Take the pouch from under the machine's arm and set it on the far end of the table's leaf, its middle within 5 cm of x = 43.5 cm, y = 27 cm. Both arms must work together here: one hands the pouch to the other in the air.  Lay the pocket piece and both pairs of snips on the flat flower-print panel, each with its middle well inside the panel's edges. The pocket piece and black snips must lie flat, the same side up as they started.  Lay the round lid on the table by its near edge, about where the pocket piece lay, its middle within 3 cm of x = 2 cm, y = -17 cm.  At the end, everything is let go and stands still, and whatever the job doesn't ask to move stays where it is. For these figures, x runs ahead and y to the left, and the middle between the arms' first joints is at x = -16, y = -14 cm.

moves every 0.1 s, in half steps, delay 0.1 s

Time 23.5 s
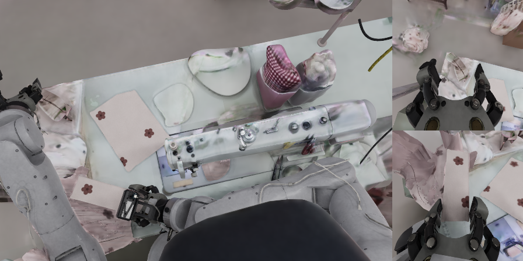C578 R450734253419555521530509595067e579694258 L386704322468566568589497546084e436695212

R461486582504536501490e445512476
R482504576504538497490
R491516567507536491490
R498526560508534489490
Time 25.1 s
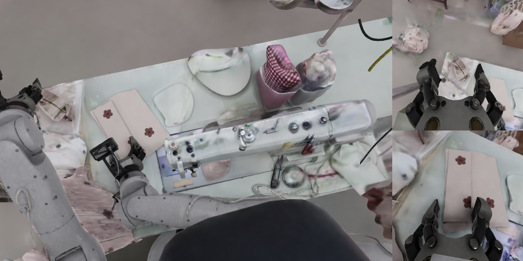C578 R446751291465563569584488554080e544695238 L386704322468566568589497546084e436695212

R504506497
R503506496
R502504498
R502504498
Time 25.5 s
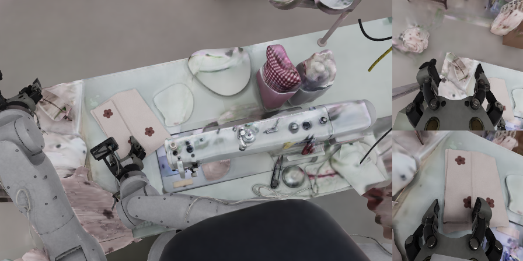C578 R446751291465563569584488553080e544696236 L386704322468566568589497546084e436695212

R502504498
R502504498
R502504498
R502504498
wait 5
R505478493500498500506
R508452485500498500506
R506440471500484502500
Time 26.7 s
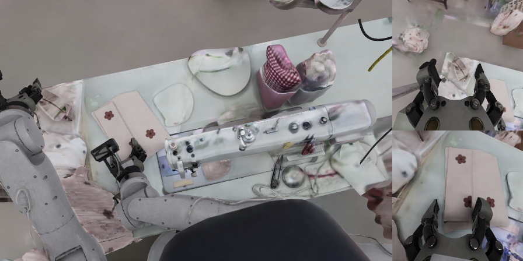C578 R447750288466566567584488553084e546696237 L386704322468566568589497546084e436695212

R500438452495468505500e561526510
R505454446495462505500e567530495
R510472443491466505500
R509478445492466503500
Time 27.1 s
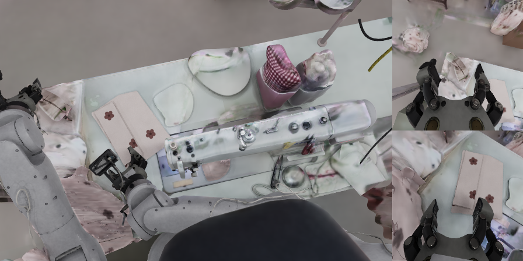C578 R448741275450569552568494573086e557700240 L386704322468566568589497546084e436695212

R507478444492464503500
R512482443492464503500
R513484445494464503500
R520486442494464503500
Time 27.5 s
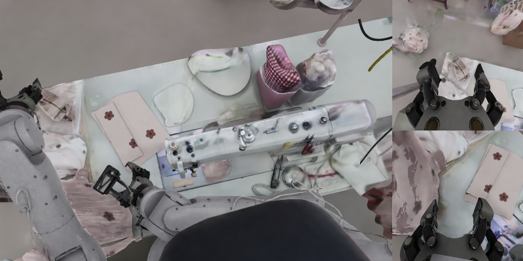C578 R450739261437572530545502589086e567702242 L386704322468566568589497546084e436695212

R524490439493466505500
R535498436493466507500
R544504429493464509500
R567510434493468509500
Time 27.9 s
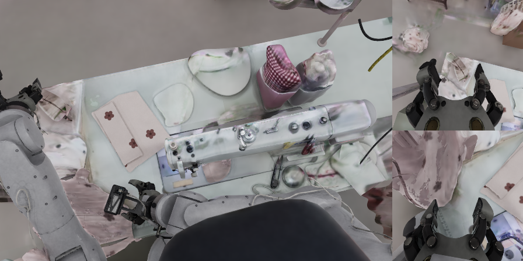C578 R455738248430571510523510597086e578702243 L386704322468566568589497546084e436695212

R587514441495472509500
R605514468499482508500
R616512489501490506500
R620506510503498504500
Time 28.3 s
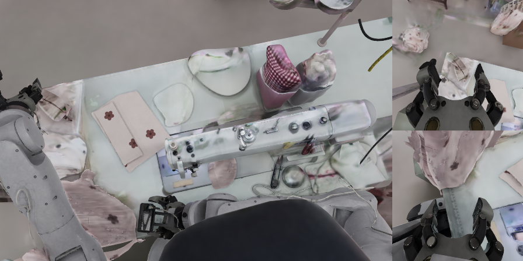C578 R476741237425566493504515599086e601698241 L386704322468566568589497546084e436695212

R620504522506502503500
R619502530510506501500
R619502534510508501500
R619500534510510501500
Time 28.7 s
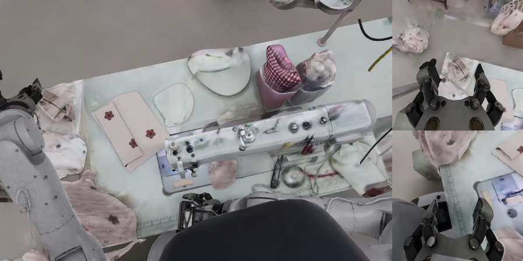C578 R496742241424564497506512599086e622688239 L386704322468566568589497546084e436695212

R619500534510512499500
R619502532508516499500
R621502530508516499500
R622504526508518499500
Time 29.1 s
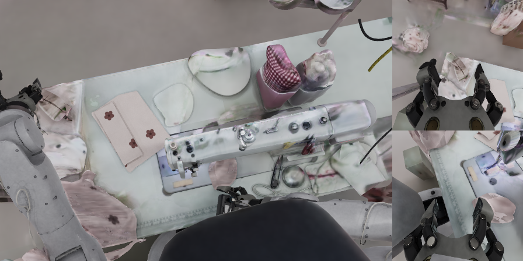C578 R522742248423563509517506598086e640666235 L386704322468566568589497546084e436695212

R622504526508522499500
R620504522508522499500
R620506520508524499500
R620508520506526497500
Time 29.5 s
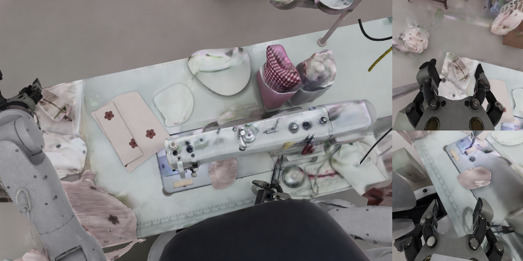C578 R545742253425561527535501594086e647647232 L386704322468566568589497546084e436695212

R620508520506526497500
R618504524510524497500
R618502526510524497500
R602496538513522496500
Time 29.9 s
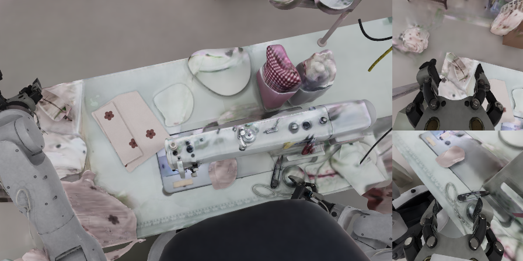C578 R569743258433559544553496585086e648636232 L386704322468566568589497546084e436695212

R586492550517520496500
R544492532512510498500
R511496511506500499500
R496494503
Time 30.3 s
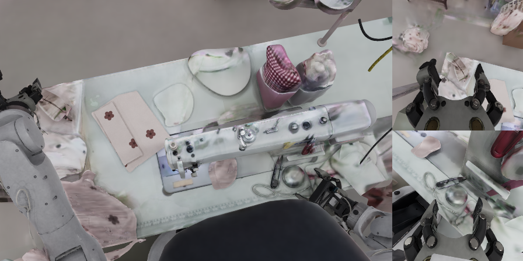C578 R581743264439558554560490579086e648632232 L386704322468566568589497546084e436695212

R496494503
R494494503
R494494503
R494494503
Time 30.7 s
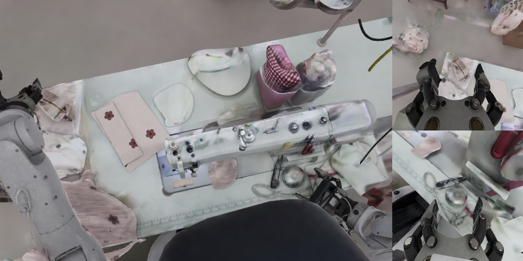C578 R581743264439558554559489580086e648632232 L386704322468566568589497546084e436695212

R496496501
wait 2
R484512516500506500500
R469526534500512500500
R465528534502510502500
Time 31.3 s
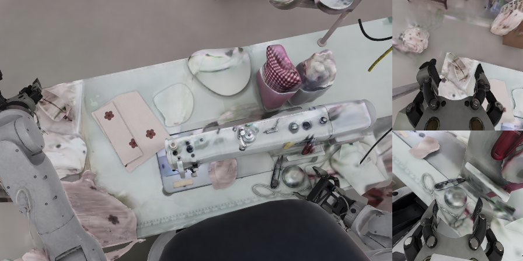C578 R579744266440558555561489578086e648634232 L386704322468566568589497546084e436695212

R474528525502506502500
R486526516
R490520511
R497512506
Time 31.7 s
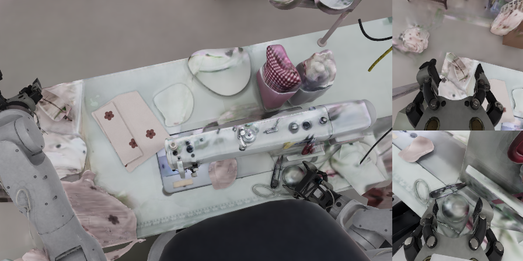C578 R574750271442557558565489576086e648643231 L386704322468566568589497546084e436695212

R499506504
R502502502500500500495
R502502502500500500495
R502502502500502498490
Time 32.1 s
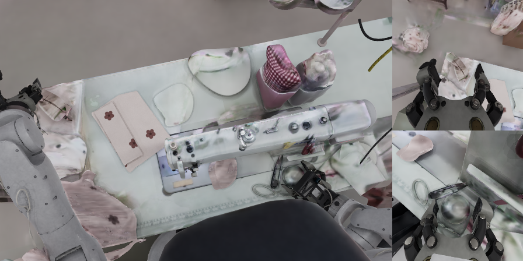C578 R574750271441557558564489576082e648644231 L386704322468566568589497546084e436695212

R502500502500502498490
R500500500500500500490
R500500500500500500490
R502500500500500500495
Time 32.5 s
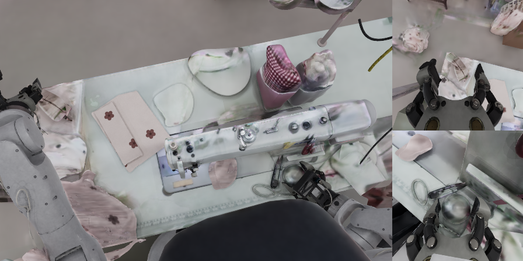C578 R574750271442557558565489575074e648644231 L386704322468566568589497546084e436695212

R502500500500500500495
R502500500500500500495
R500500500500500500505
R500500500
hold
R504482497
R509464493
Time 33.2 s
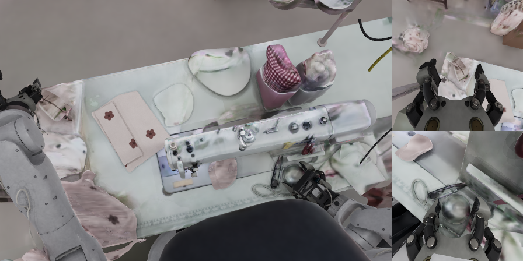C578 R574749271442557558565489575074e648642231 L386704322468566568589497546084e436695212

R490458470500488500500
R472464450500476500500
R450484439500470502500
R434500437500466502500
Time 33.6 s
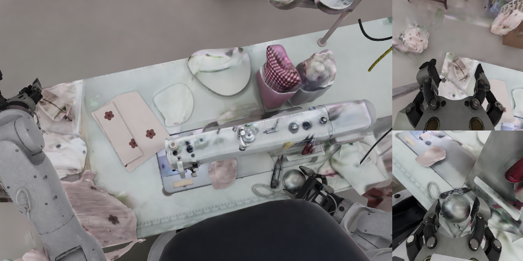C578 R570743265435556552555488582074e648638232 L386704322468566568589497546084e436695212

R411504442498472502500
R399498452500478502500
R388492459501482506500
R388492465501486506500
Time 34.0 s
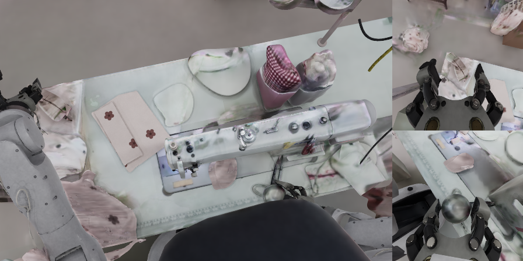C578 R551744253426556537536488592074e647647231 L386704322468566568589497546084e436695212

R385492471499488506500
R382492474499488506500
R386498481499486504500
R391504483499484504500
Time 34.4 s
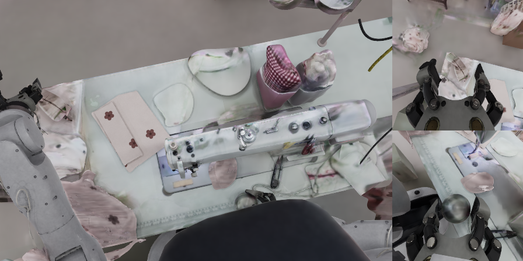C578 R532744248423556530529489595074e644660231 L386704322468566568589497546084e436695212

R414512497502486502500
R435520505500488500500
R457520508500490500500
R468514510500492500500
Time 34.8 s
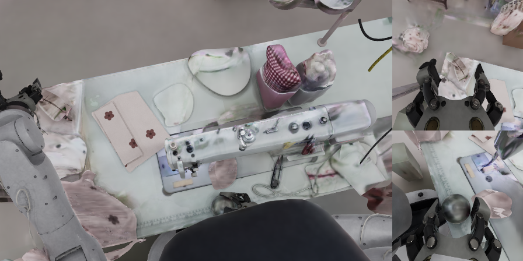C578 R517748246420556522519489598074e637674233 L386704322468566568589497546084e436695212

R479512507500494498515
R483508506502496498515
R490504503500498500510
R496500501
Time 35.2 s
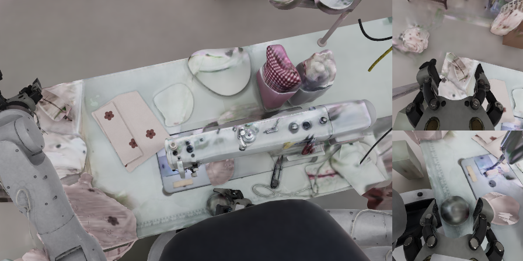C578 R513750248420557519515489598087e634677234 L386704322468566568589497546084e436695212

hold
hold
hold
hold
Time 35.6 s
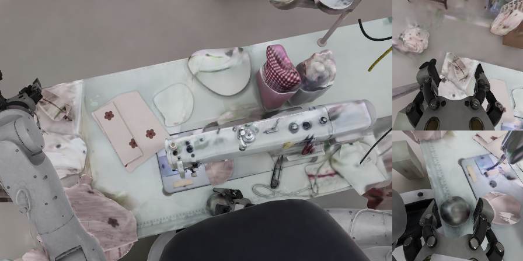C578 R513750248420557518515489598088e634678234 L386704322468566568589497546084e436695212

hold
hold
hold
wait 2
R508474499502502500500
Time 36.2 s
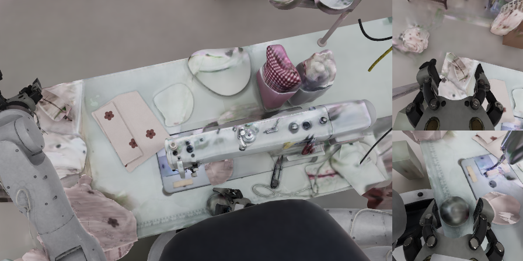C578 R513750248420557518515489598088e635677234 L386704322468566568589497546084e436695212

R516450498
R534454504512512500460
R547470512522524501460
R548490504520528499467
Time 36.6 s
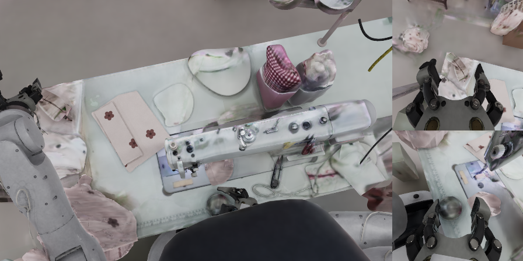C578 R518741251422553532525479595056e638673232 L386704322468566568589497546084e436695212

R546502502521528497487
R544508506519528494500
R544514506515530492500
R541510512509534493500
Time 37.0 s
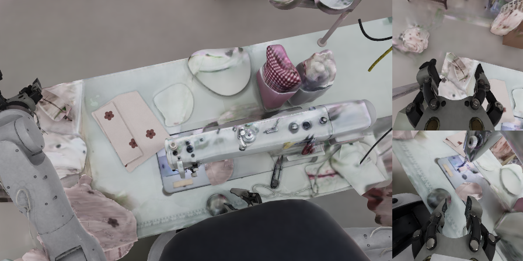C578 R528740255433548557544463582043e639673228 L386704322468566568589497546084e436695212

R541510512501536494500
R536508515492536497500
R534508517486536498500e495516461
R530502520484534502500e498512457
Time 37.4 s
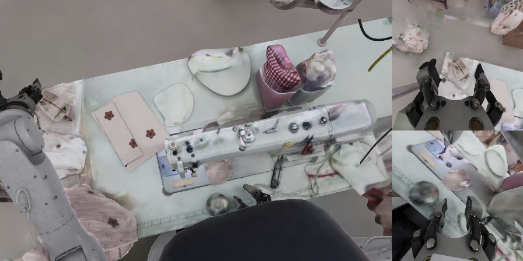C578 R536742259450551570560463570043e637676224 L386704322468566568589497546084e436695212

R530502518479534505500
R528502518477532507500
R524500519477530509500
R524500519477530509500
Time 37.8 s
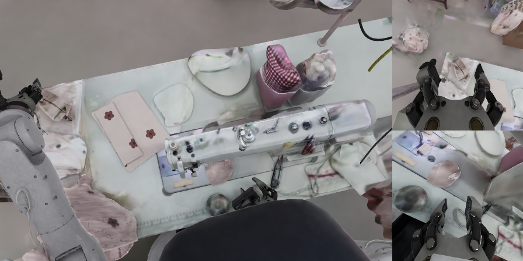C578 R541742263465560572577475559043e637678218 L386704322468566568589497546084e436695212

R526498518479530509500e496506451
R528498516478532511500e493506445
R531502512478534511500
R533500508480534511500
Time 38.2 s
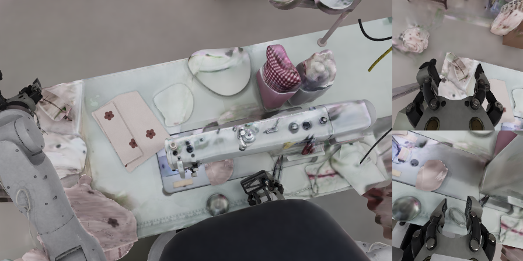C578 R547742266476569568590489543043e636679209 L386704322468566568589497546084e436695212

R535500507483534510500
R543500496489538507500e467508399
R548500486494540503500e453504381
R556504471494542501500
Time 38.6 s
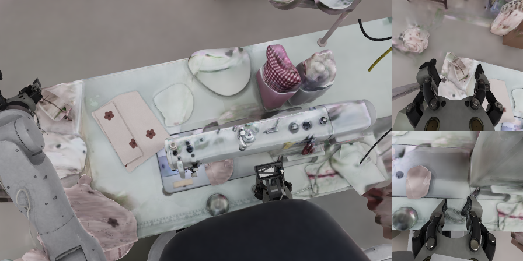C578 R555741267491574567599497516043e630680193 L386704322468566568589497546084e436695212

R559502467498540498500
R534502474498524498500e454486419
R510506483496508499500e477492463
R503504494
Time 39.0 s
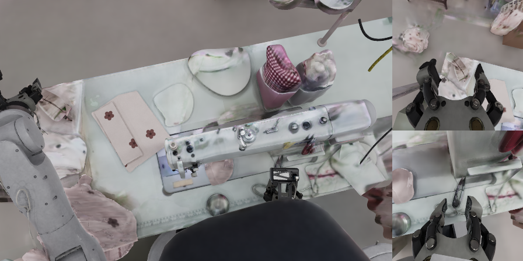C578 R562741264504574567600496499043e622679177 L386704322468566568589497546084e436695212

R501502496
R501502496
R501502496
hold
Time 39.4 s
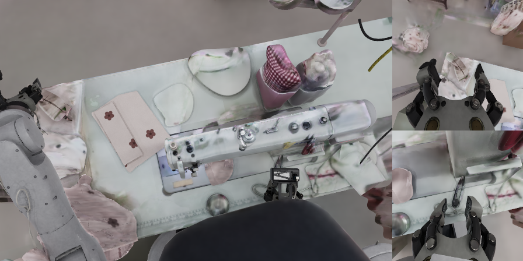C578 R562742264504574567600496499043e622679176 L386704322468566568589497546084e436695212

hold
hold
R500518500495514495500
R502534500489526492500
R495540505489526494500e396546466
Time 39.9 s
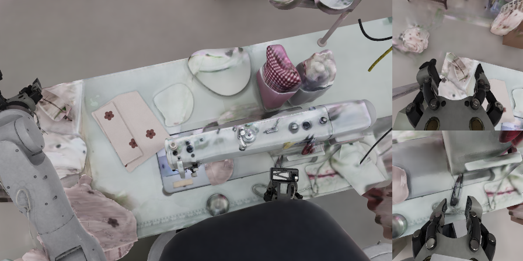C578 R563744263510576564599492493043e617681175 L386704322468566568589497546084e436695212

R497540508490522497500e401536471
R499536506492516499500
R501526506494506501500
R501512506e473502490
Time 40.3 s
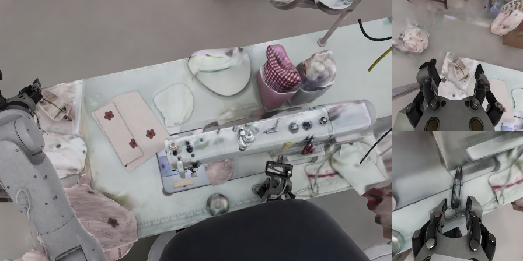C578 R562751263519580557598489482043e602688170 L386704322468566568589497546084e436695212

R503504504e476498487
R502502498500504498460
R502502500500502498460
R498502500498500500472
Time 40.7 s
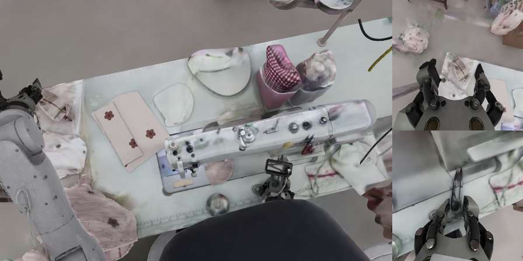C578 R563752264520580556598489481024e599688169 L386704322468566568589497546084e436695212

R500502500498500500478
R500502500500500500478
R500502500500500500478
hold
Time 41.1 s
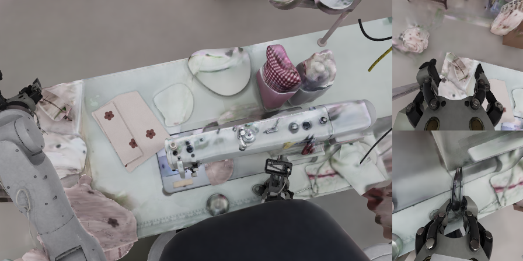C578 R563752264520580556598489481024e599688169 L386704322468566568589497546084e436695212

hold
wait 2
R499484490503488504490
R498464482507476507490
R501454474509468507490e558422459
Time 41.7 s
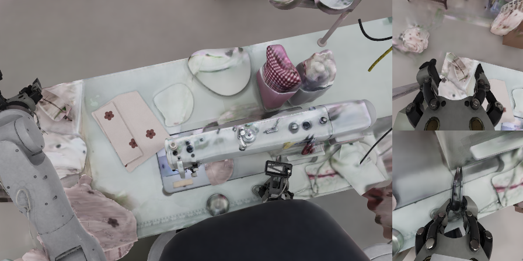C578 R562749262513580559599492489024e604683167 L386704322468566568589497546084e436695212

R498458469511464510490e556408457
R497474459509466509490
R492486457509464509490
R481492459509464509490
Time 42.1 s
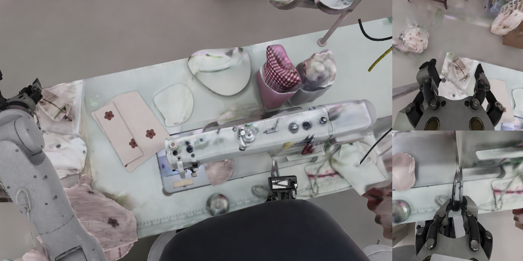C578 R560744257493576565599500511024e615669163 L386704322468566568589497546084e436695212

R475494462509464509490
R462492471509462509490
R453488476509462509490
R442482484511464511490
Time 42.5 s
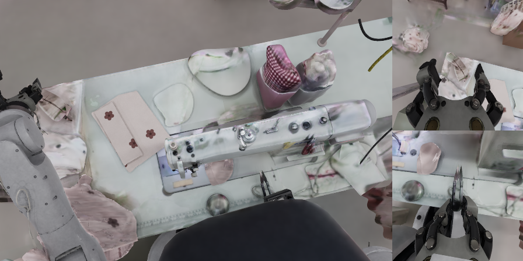C578 R554743250470570565593505537024e626660167 L386704322468566568589497546084e436695212

R437480488509464511490
R431478491509462511490e534518551
R426474496509462511490e529528554
R420470497508462513490
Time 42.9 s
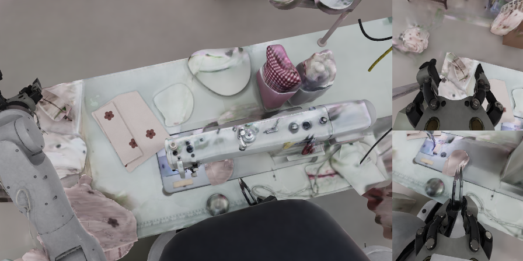C578 R541740247449564557579510560024e632662174 L386704322468566568589497546084e436695212

R419468499508462513490
R419466499506462513490
R417462499504462513490
R413456499502464512490
